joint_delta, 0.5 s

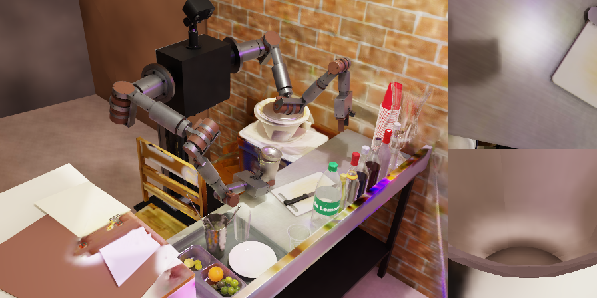R joints -16 93 -62 -61 93 -50 9, 515 25 43, 6 97 -24, 100 -6 1, 67. L joints -141 -105 78 -101 21 135 -14, 655 379 235, 22 -9 -97, 29 -94 15, 72. Torso joints 581. Base. Camera 1511 -1209 1283, -59 57 -56, 70 72 0

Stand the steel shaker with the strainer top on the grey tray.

R579482512414525516485459 B500500500
